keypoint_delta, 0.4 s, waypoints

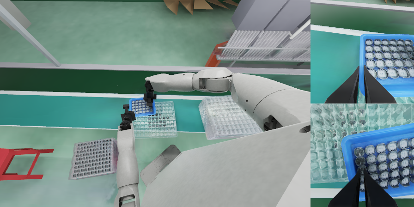R -47 837 410, -1 94 -34, -100 0 3, 8. L -214 838 341, -9 64 76, 99 -1 12, 11. Base. Head -38 63. Camera 900, -1 90 45, 100 1 0

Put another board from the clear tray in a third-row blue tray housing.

R500501501516500499486500500 L500500500518499503480500498
